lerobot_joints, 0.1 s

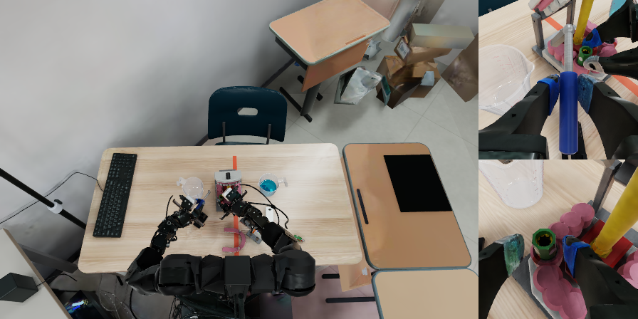R joints 32 2 -57 33 24 13 10, 375 62 71, 59 67 -45, 75 -66 -1, 33. L joints -6 -43 33 76 -30 -23 -7, 334 141 126, 70 -59 -41, -65 -76 0, 16. Camera -113 7 1295, 49 -2 -87, -2 -100 1
{"right_j1.pos": 31.7, "right_j2.pos": 2.2, "right_j3.pos": -57.3, "right_j4.pos": 33.4, "right_j5.pos": 24.0, "right_j6.pos": 13.1, "right_j7.pos": 10.2, "right_grip.pos": 36, "left_j1.pos": -6.1, "left_j2.pos": -43.2, "left_j3.pos": 32.7, "left_j4.pos": 75.6, "left_j5.pos": -30.4, "left_j6.pos": -22.9, "left_j7.pos": -7.0, "left_grip.pos": 17}

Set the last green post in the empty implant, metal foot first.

{"right_j1.pos": 27.0, "right_j2.pos": 10.4, "right_j3.pos": -56.2, "right_j4.pos": 48.5, "right_j5.pos": 25.5, "right_j6.pos": 11.2, "right_j7.pos": 4.1, "right_grip.pos": 39, "left_j1.pos": -5.9, "left_j2.pos": -43.1, "left_j3.pos": 32.8, "left_j4.pos": 75.2, "left_j5.pos": -30.2, "left_j6.pos": -22.8, "left_j7.pos": -7.4, "left_grip.pos": 0}
